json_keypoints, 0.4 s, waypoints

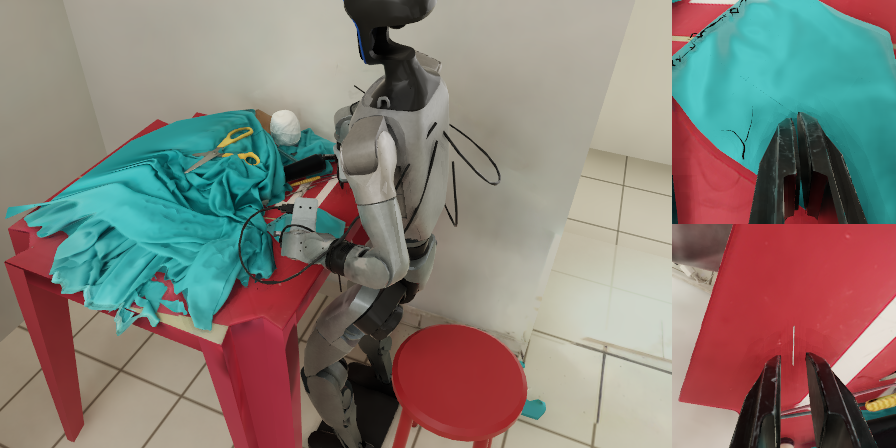R 157 -163 19, 0 -1 -100, 88 47 0, 14. L 158 49 10, 25 -73 -63, -95 -31 -2, 0. Camera -277 880 848, 31 -70 -64, -91 -41 0
{"right": {"points": [157.0, -162.2, 138.9, 142.4, -171.3, 19.0, 172.2, -155.5, 18.9]}, "left": {"points": [127.9, 136.6, 86.0, 148.6, 45.6, 9.9, 167.6, 51.8, 10.2]}}

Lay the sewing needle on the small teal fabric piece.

{"right": {"points": [156.1, -162.3, 127.0, 141.1, -171.4, 7.1, 170.3, -155.8, 6.9]}, "left": {"points": [128.0, 136.5, 86.0, 148.6, 45.4, 10.0, 167.7, 51.6, 10.3]}}
